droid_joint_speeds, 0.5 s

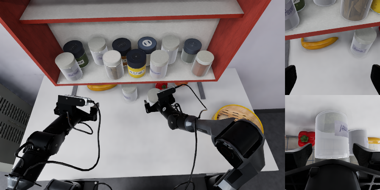R joints 35 105 -44 30 -25 -15, 397 -67 77, 77 32 -55, -38 93 2, 98. L joints -12 52 -39 1 23 -3, 290 226 249, 81 -18 -56, -21 -98 0, 98. Camera -5 1 803, 51 -1 -86, -3 -100 -1

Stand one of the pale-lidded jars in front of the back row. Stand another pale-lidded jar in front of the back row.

[0.00, 0.03, -0.04, 0.01, 0.01, 0.01, 0.63, 0.00, 0.00, 0.00, 0.00, 0.00, 0.00, 0.00]
